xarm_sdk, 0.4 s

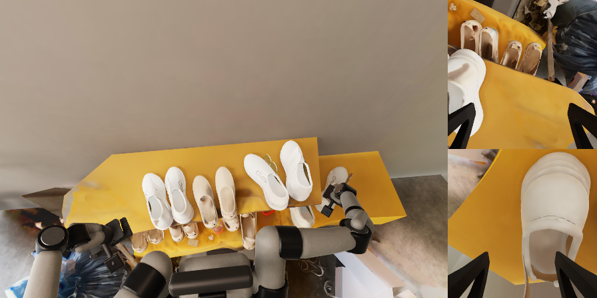R 295 -605 142, 5 -38 -92, 69 68 -25, 62. L 145 334 469, 0 -1 -100, -48 88 -1, 89. Camera 12 -40 1313, 47 -2 -88, -9 -100 -2
right.set_servo_cartesian([295.2, -605.5, 142.3, -165.1, 17.2, 138.9])
right.set_gripper_position(585)
left.set_servo_cartesian([145.5, 333.8, 469.1, -179.6, -0.1, -151.6])
left.set_gripper_position(841)

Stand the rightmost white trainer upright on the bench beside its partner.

right.set_servo_cartesian([297.4, -613.2, 106.2, -165.4, 16.7, 139.3])
right.set_gripper_position(597)
left.set_servo_cartesian([145.5, 334.0, 469.1, -179.6, -0.1, -151.5])
